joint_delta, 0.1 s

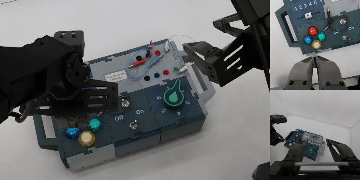R joints 20 -45 61 4 17 -4, 272 -188 288, 76 32 -56, 38 -93 -2, 70. L joints -45 2 25 1 63 -32, 237 59 177, 0 1 -100, -25 -97 -1, 0. Camera -18 30 750, 45 -14 -88, -30 -95 0

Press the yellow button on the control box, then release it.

L503509512499474500500
